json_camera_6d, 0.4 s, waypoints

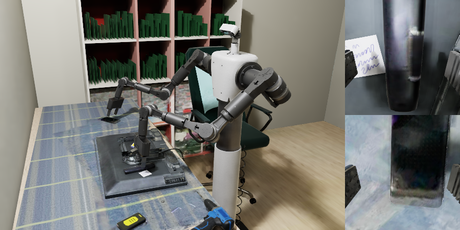R -489 -8 2456, -34 87 36, 50 -16 85, 80. L -174 253 1655, -10 95 29, -43 -30 85, 80. Camera 903, 0 -94 -34
{"right": {"position": [-0.489, -0.008, 2.456], "rotation": [-0.798, -0.471, 0.376, 0.496, -0.158, 0.854], "gripper": 0.080}, "left": {"position": [-0.174, 0.253, 1.655], "rotation": [-0.897, 0.042, -0.439, -0.430, -0.300, 0.851], "gripper": 0.080}}

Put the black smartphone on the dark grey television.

{"right": {"position": [-0.504, -0.016, 2.482], "rotation": [-0.747, -0.509, 0.428, 0.555, -0.124, 0.822], "gripper": 0.080}, "left": {"position": [-0.175, 0.253, 1.655], "rotation": [-0.897, 0.042, -0.439, -0.430, -0.300, 0.851], "gripper": 0.080}}
